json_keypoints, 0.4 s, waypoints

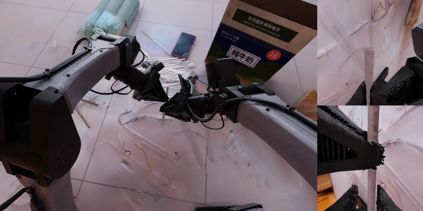R 312 -38 127, 13 81 -58, -13 -56 -82, 22. L 354 -39 122, -28 -77 -57, -9 -57 82, 6. Camera 119 -1 570, 43 -3 -90, -3 -100 2
{"right": {"points": [295.7, -134.5, 195.8, 314.5, -25.9, 143.8, 309.1, -49.7, 109.3]}, "left": {"points": [387.9, 54.4, 190.2, 353.3, -45.9, 132.6, 355.7, -31.2, 111.4]}}

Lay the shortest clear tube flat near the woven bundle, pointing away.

{"right": {"points": [295.5, -134.7, 195.8, 313.1, -32.5, 134.5, 310.5, -43.9, 118.1]}, "left": {"points": [387.6, 55.1, 190.0, 353.1, -44.4, 131.4, 355.1, -31.2, 112.4]}}
